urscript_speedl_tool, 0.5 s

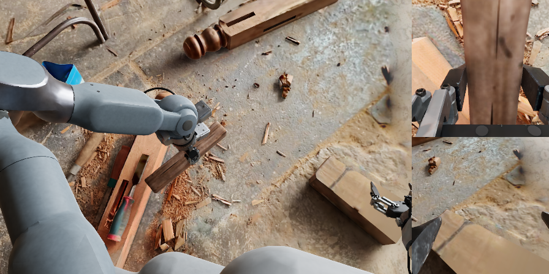R 502 952 202, 4 57 82, 100 -1 -4, 101. L -56 1035 300, 3 100 -4, 66 -5 -75, 49. Camera 1199, 0 94 33, 100 0 0

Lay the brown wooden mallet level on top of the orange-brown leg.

speedl(in_tool([0.000, 0.000, 0.000, 0.00, 0.00, 0.00]), a=5) # right
rq_move(0) # right
speedl(in_tool([-0.046, -0.130, -0.042, 0.02, -0.01, 0.22]), a=5) # left
rq_move(234) # left
